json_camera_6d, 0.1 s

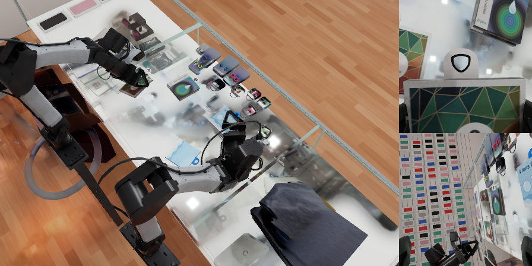R 92 -23 1070, -8 -74 67, -1 67 74, 98. L -231 -196 1288, 52 32 79, 72 33 -61, 95. Camera 1099, 0 -51 -86
{"right": {"position": [0.092, -0.023, 1.070], "rotation": [0.997, -0.053, 0.062, -0.010, 0.674, 0.738], "gripper": 0.098}, "left": {"position": [-0.231, -0.196, 1.288], "rotation": [0.459, -0.886, 0.059, 0.722, 0.334, -0.606], "gripper": 0.095}}

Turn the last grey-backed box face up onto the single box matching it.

{"right": {"position": [0.097, -0.013, 1.069], "rotation": [0.999, -0.036, -0.034, 0.049, 0.655, 0.754], "gripper": 0.098}, "left": {"position": [-0.257, -0.236, 1.348], "rotation": [0.715, -0.698, 0.046, 0.650, 0.639, -0.411], "gripper": 0.083}}
